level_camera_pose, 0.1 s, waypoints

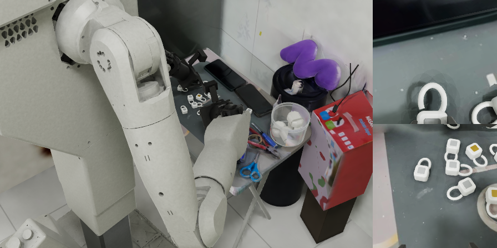R 66 1273 1221, -34 62 71, 90 0 43, 39. L 46 1350 1443, 63 73 28, 40 0 -91, 18. Base. Head 0 63. Camera 1381, 0 74 68, 100 0 0
R517818555466562571590500543039 L511838611563573528540500409018 B500500500 E500500

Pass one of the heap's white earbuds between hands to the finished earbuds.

R517818555466562571590500543038 L512835610562573527540500408014
